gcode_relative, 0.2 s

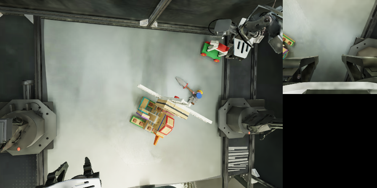R 304 -314 139, -20 -19 -96, -94 33 13, 44. L -78 268 207, 14 -4 -99, -18 98 -7, 49. Camera 144 198 711, -3 -24 -97, 1 -97 24

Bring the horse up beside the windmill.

T1 G91 G1 X7.5 Y-12.9 Z-5.4 A-1.5 B-3.0 C0.5 S45.1
T2 G91 G1 X-9.4 Y13.8 Z-1.0 A-0.2 B5.4 C1.2 S50.0
